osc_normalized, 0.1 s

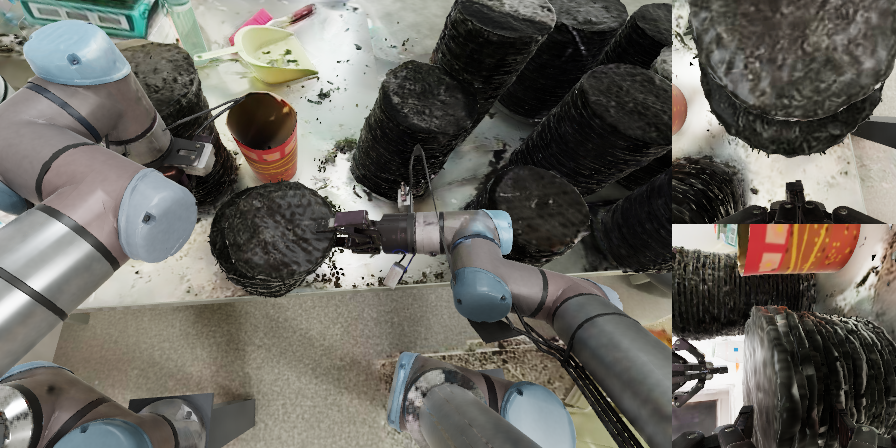R 340 -21 167, 18 93 -33, -6 -32 -95, 67. L 392 227 218, 0 0 -100, -98 21 0, 0. Camera 82 2 749, 43 -7 -90, -8 -100 4

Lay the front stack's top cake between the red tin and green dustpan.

[0.002, 0.004, 0.034, 0.000, 0.000, 0.000, -0.13, 0.000, 0.000, 0.000, 0.000, 0.000, 0.000, 1.00]
